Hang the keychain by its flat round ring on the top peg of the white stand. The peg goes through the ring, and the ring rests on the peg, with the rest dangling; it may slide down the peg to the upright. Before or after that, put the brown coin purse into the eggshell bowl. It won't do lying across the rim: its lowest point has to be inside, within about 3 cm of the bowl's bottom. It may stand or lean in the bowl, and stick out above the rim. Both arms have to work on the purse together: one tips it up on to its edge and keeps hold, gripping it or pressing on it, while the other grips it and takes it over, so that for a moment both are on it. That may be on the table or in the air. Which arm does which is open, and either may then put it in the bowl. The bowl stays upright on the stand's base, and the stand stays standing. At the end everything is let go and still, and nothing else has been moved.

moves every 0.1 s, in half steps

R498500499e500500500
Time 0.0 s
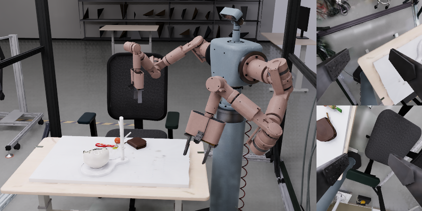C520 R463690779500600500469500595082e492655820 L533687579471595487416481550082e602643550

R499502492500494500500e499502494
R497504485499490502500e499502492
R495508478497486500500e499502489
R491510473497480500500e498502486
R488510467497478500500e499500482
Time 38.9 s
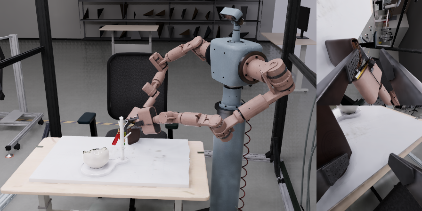C520 R446732737445557439424496565082e505654850 L456706722428536559473407523042e563664622

R512490520498504509500
R517490521500504510500
R517490521498504512500
R517490521498504512500
R518492522498502512500
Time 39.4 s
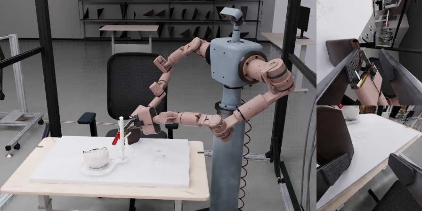C520 R450728741438549439427491567082e514660855 L456706722428536559473407523042e563664622

R515496517498502509500
R515496517498504509500
R519490518498504512500
R523492519499504514500e536518513
R522492517499504514500
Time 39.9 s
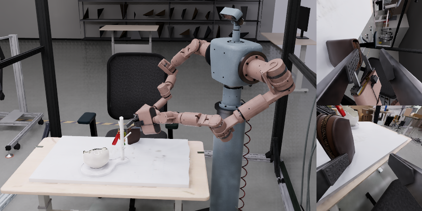C520 R455725745431541440430486571082e522664859 L456706722428536559473407523042e563664622

R517492514500502513500
R517492501501500508500
R520498491
R521498486
R520498488
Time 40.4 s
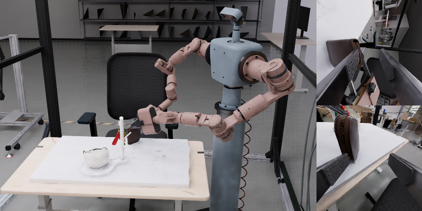C520 R461725745429538441432483571082e517662856 L456706722428536559473407523042e563664622

R516498482
R515500478
R515502478
R517504478
R510502487
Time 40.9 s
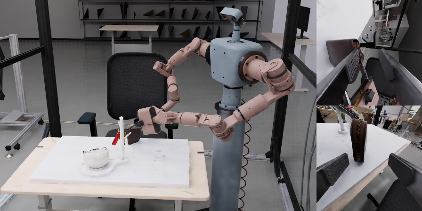C520 R465725739429538441432483571082e514664851 L456706722428536559473407523042e563664622

R503498487
R499494482
R497492478e477500471
R497494482e476496473
R494492485
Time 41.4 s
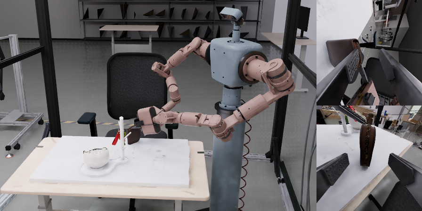C520 R466724734429537440431483571082e511664847 L456706722428536559473407523042e563664622

R493492487
R492492488
R492492491
R492494491e479490481
R492496491e476488479
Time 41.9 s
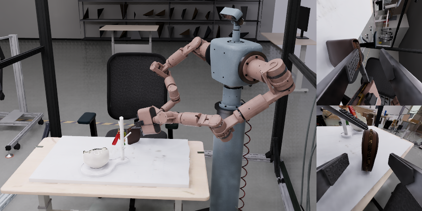C520 R464722731429538440431483571082e508663844 L456706722428536559473407523042e563664622

R493494492
R494494495
R494496495
R494496495
R495496496e482490484
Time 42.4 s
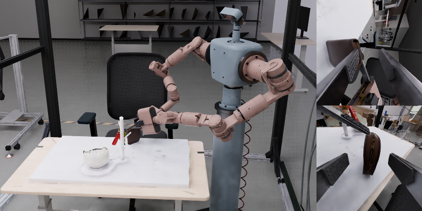C520 R464721729429538440431483571082e506662841 L456706722428536559473407523042e563664622

R494496498e481488482
R494496495
R494498498
R496498499
R496498499e486492486
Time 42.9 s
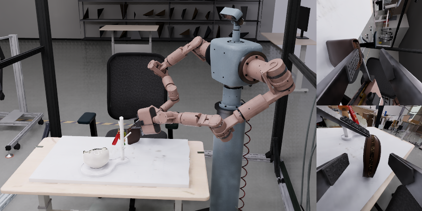C520 R463720728429538440431483571082e503660839 L456706722428536559473407523042e563664622

R497498498e485490483
R495494496
R495496496
R494498498
R496498499
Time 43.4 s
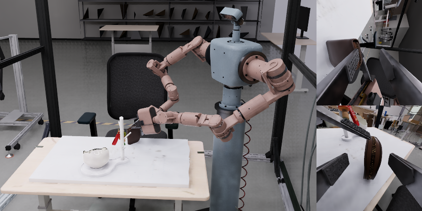C520 R462720727429538440431483571082e501659837 L456706722428536559473407523042e563664622

R496498499e485490483
R497498498e484488482
R495496496
R496498499
R496500502
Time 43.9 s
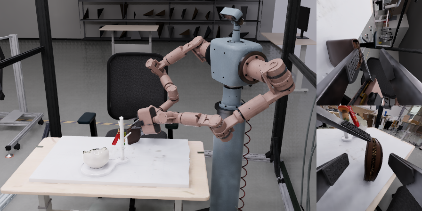C520 R462719727429537440431483571082e499657835 L456706722428536559473407523042e563664622

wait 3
L500502500
L500504500
L500506500
L500506500
hold
hold
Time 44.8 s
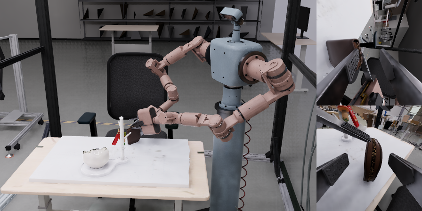C520 R462719727429537440432483571082e499657835 L456707722428535559473406523042e563664623

hold
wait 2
R500500503499502502495
R502498504499502502495
R502500504500500500490
R501500506500500500490
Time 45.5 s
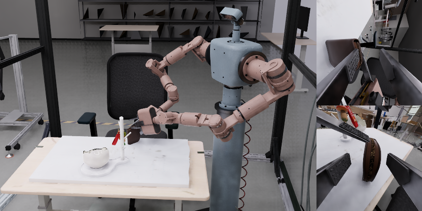C520 R461719727428537441432482572072e499657835 L456707722428535560473406523042e563664623

R502498504500500500490e488488493
R500500503500500500490e489488491
R498498499502500501490
R500498500500500500490
R501498498499500502490
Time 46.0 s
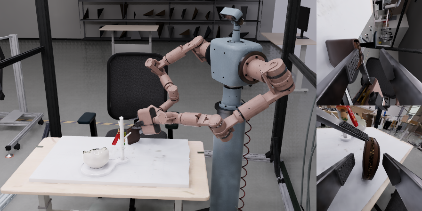C520 R462719728428537441432482571055e498656835 L456707722428535560473406523042e563664623

R500500500499500502490
R500500500500500500490
R499500502500500500490
R500500500500500500490
R500500500500500500490
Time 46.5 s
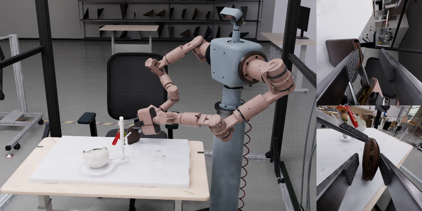C520 R462719728428537441432482571037e498656835 L456707722428535560473406523042e563664623

R500500500500500500490
R500500500500500500490
R500500500500500500490
R500500500500500500490
R501500498500500500490
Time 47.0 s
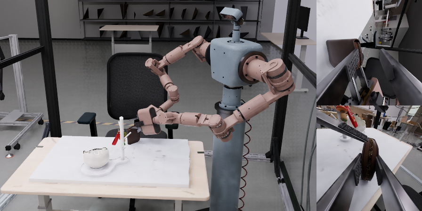C520 R461719728428537441433482572022e498656835 L456707722428535559473406523042e563664623

R500500500500500500490
R500500500500500500490
R501500498500500500495
R500500500500500500495
R500500500500500500495
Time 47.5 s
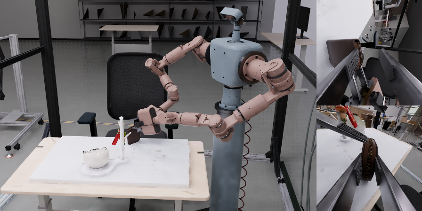C520 R461719728428537441433483572020e498656835 L456707722428535559473406523042e563664622

R500500500500500500505
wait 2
L505490497
L511480493
L512476489
L512474489
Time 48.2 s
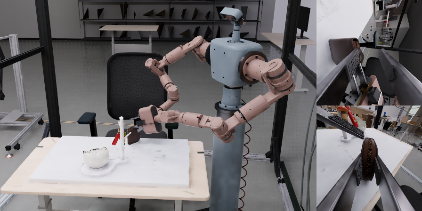C520 R462719728428536441432483571019e498656834 L459704721428536559472407523042e565666620

Re487488490 L512474489
Re486486486 L512476489
L506484492
R500500500500500500505 L508484493
L515480491
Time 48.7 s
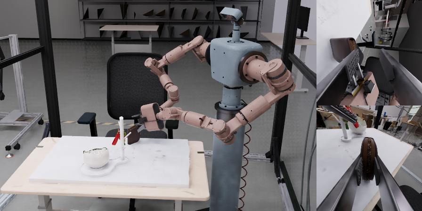C520 R462719728428537441432483571018e497655833 L462699718428536559472407524042e567668616

L517478488
Re486486486 L517478488
Re486484486 L517478488
L517480488
L516480487e516514490
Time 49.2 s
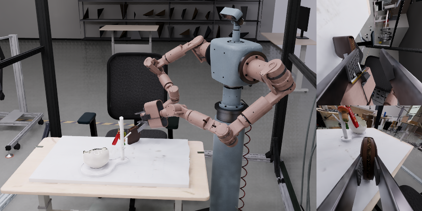C520 R462719728428537441432483571018e495653831 L466694715428536559472407524042e570671612

L513480490e515514494
R497496500 L516482492
R494490498e484480485 L519482492
R492488497e481476482 L519482492
R493486492 L519480492
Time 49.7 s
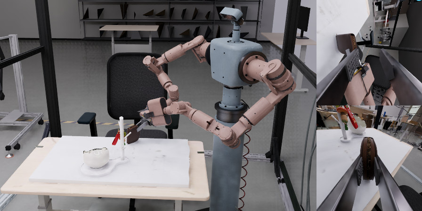C520 R461718727428537441432483572017e493650830 L471690713428536559472407524042e573674610

R492486494 L522480492
R494486495 L522480492
R494486495 L519482492
R494486495 L519482492
R478468493495500496500e478456495 L546460483
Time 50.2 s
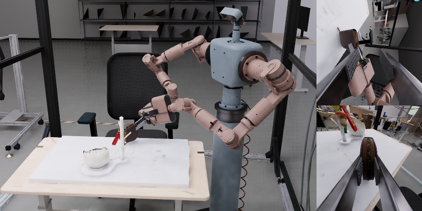C520 R459714726429538441432484572017e491647829 L478684711428536559472407524042e576675608

R462450490492498491500e472432503 L571438475
R463452491494498495500 L545460482
R473466499495500496500 L511488493e512512504
R480476499495500496500 Le508510509
R481478498495500496500
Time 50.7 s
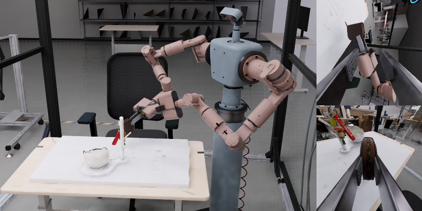C520 R452705724431538438431491572018e487636831 L485679707428536559472407524042e580678605

R483478499495500496500
R484480500495500496500e490466497
R486484499e489468491
R487484497498500499500
R488486498
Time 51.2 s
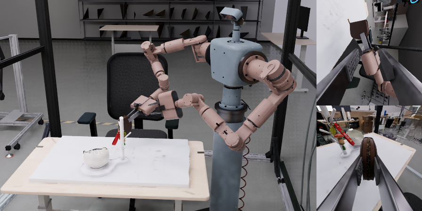C520 R449701724433538437430496572018e486630831 L485679707428536559472407523042e580678605

R488486498497500498500
R488488498 Le507508508
R490490500 Le508508509
R493490499497500498500e493478492
R493490499e493476492
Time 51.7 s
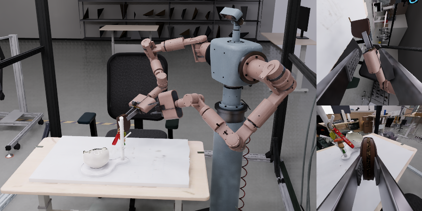C520 R447699724433538436431499572018e485626832 L485678707428536559473407523042e580679606

R493490499
R494492501
R494494501498500499500
R494494501
R494496501
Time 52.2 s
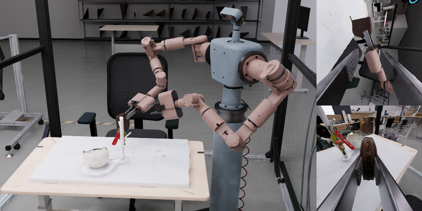C520 R446697723434538435430500571018e485624832 L485678707427536559473407523042e580679606

R496496499
R496496499498500499500e495482491
R496494499e495480491
R496494499
R496494502
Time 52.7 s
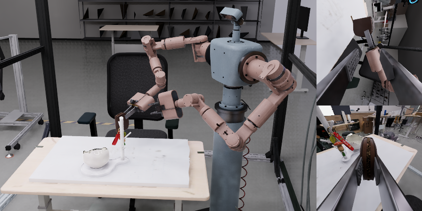C520 R445696723434538435430501572018e484621831 L485678707427536559473407523042e580679607

R496496502498502499500
R496496499 Le507506508
R496496499 Le507506508
R497496500
R497496500498500499500e495480493
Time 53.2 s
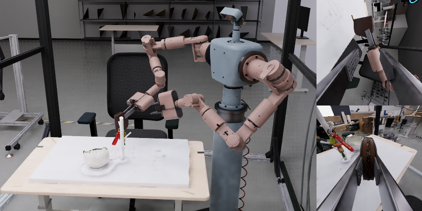C520 R444695723434538435431502572018e484621831 L485678707427536559473407523042e581680607

R497496500e496480492
R498496499
hold
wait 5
R495500496e498498499
R484498482496498499500e497498490
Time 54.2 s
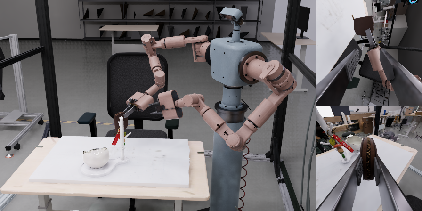C520 R443695723434538435431503572018e483619829 L485678707427536559473407523042e581680608

R470496464492498497500e495500481
R457492445491496498500e494502469
R448486431487496497500e492504458
R440484421485496496500e491506450
R435482415487494494500e491506444
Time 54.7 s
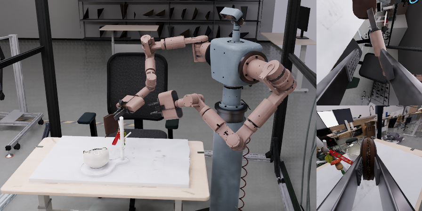C520 R429692706438533429429514569018e482619819 L485678707427536559473407523042e581680608

R432480412486494492500e494506439
R430476414485496490500e495506435
R436476416487496490500e498506432
R440478421490496487500e501504432
R444478430490496484500e504504434
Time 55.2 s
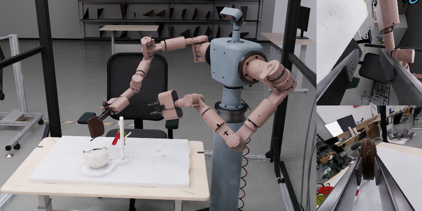C520 R411686685444530423430532564018e481621803 L485678707427536559473407523042e581680608

R449478439491498485500e505504435
R457482451493500487500e507502439
R466488460494500485500e510502446
R472492468497500488500e509502453
R479492475499500489500e507502462
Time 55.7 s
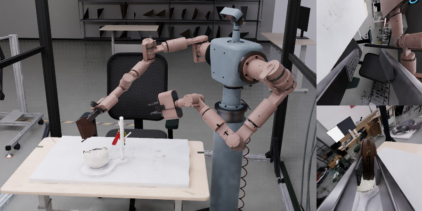C520 R401683675448533421435545562018e482621789 L485678707427536559473407523042e581680608

R487496484499500492500e507500472
R492498491e504500485
R498498496e502500494
hold
hold
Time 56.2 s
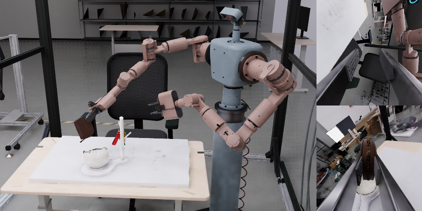C520 R399682673449534421437547561018e483622786 L485678707427536559473407523042e581680608

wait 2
R504510495
R509522492
R513526490
R513526490
R513526490
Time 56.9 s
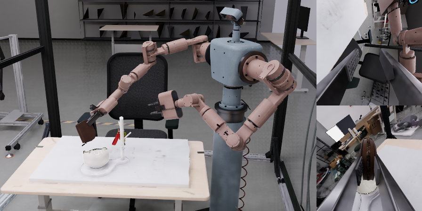C520 R402687671449534421436547561018e484626784 L485678707427536559473407523042e581680608

R510526490
R510526490
R509520492500498497500
R511520493
R508522493
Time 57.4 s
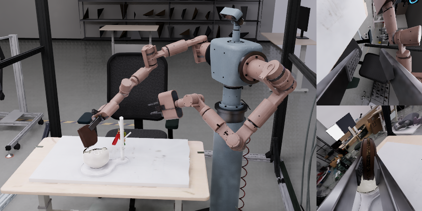C520 R404692669450534420436548561018e486631782 L485678707427536559473407523042e581680608

R512526492
R513526490e508514486
R513526490e510514485
R510524490
R510524490
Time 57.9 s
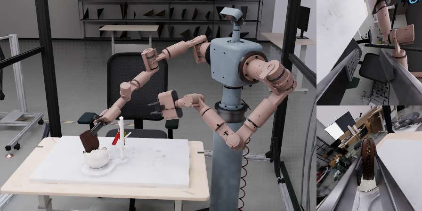C520 R406698666450534421436547561018e488636780 L485678707427536559473407523042e581680608

R509520492501500498500
R509518492
R509516492
R509516495
R507516495
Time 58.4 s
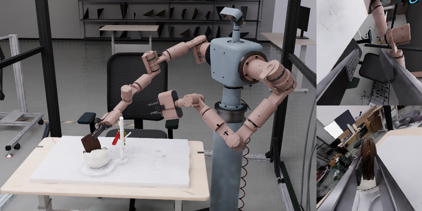C520 R408703665450535421436547561018e490639777 L485678707427536559473407523042e581680608

R505514497
R507514495
R507512495
R505508497
R504508498500498500500
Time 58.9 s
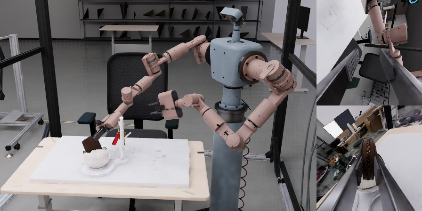C520 R410705664450535421436547561018e492642776 L485678707427536559473407523042e581680608

R502508497
R502508497
R504506498
R504506498
R502506497
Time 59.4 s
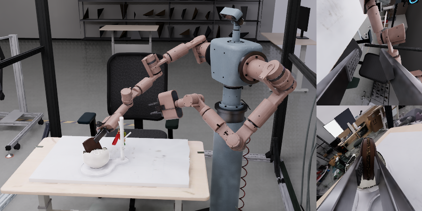C520 R410707663450535420436547560018e493643775 L485678707427536559473407523042e581680608

R502506497
R503506500
R504506498
R501504498
R501504498
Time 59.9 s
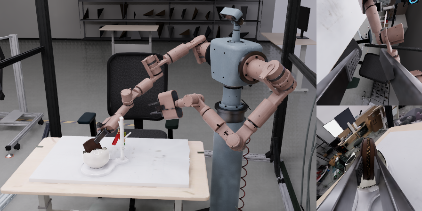C520 R411708663450535420436547560018e494644774 L485678707427536559473407523042e581680608

R502504497
R502504497
R503506500
R503506500
R501504498
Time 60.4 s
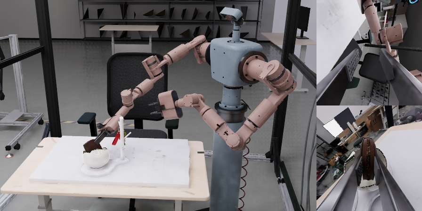C520 R411709662450535420436547560018e494645773 L485678707427536559473407523042e581680608

R501504498
hold
hold
hold
hold
R500500500501500498522
